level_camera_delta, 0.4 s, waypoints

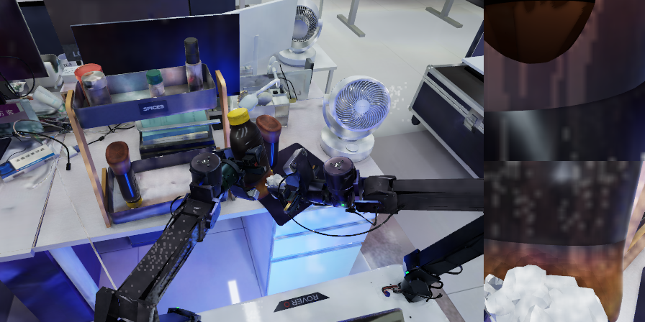R 88 624 571, -80 33 50, 53 0 85, 44. L 18 542 618, 54 2 84, -79 35 50, 56. Camera 867, 0 69 73, 100 0 0

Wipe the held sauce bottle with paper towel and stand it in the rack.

R498491504499502498456 L499497501502499500459
